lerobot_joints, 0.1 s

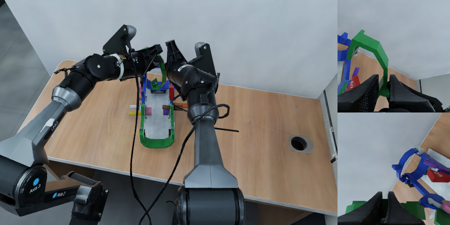R joints 9 71 -59 29 33 50, 346 -23 273, 73 41 -55, -43 -36 -83, 9. L joints -12 67 -58 -39 33 -13, 338 19 294, 74 -48 -48, 5 -66 75, 16. Camera -178 -117 807, 56 11 -82, 20 -98 1
{"right_j1.pos": 8.8, "right_j2.pos": 70.7, "right_j3.pos": -59.2, "right_j4.pos": 28.6, "right_j5.pos": 33.0, "right_j6.pos": 49.8, "right_grip.pos": 10, "left_j1.pos": -11.6, "left_j2.pos": 66.6, "left_j3.pos": -57.5, "left_j4.pos": -38.8, "left_j5.pos": 33.4, "left_j6.pos": -12.9, "left_grip.pos": 17}

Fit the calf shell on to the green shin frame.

{"right_j1.pos": 8.8, "right_j2.pos": 70.7, "right_j3.pos": -59.2, "right_j4.pos": 28.6, "right_j5.pos": 33.0, "right_j6.pos": 49.8, "right_grip.pos": 0, "left_j1.pos": -11.1, "left_j2.pos": 66.7, "left_j3.pos": -57.7, "left_j4.pos": -39.1, "left_j5.pos": 32.4, "left_j6.pos": -12.9, "left_grip.pos": 17}
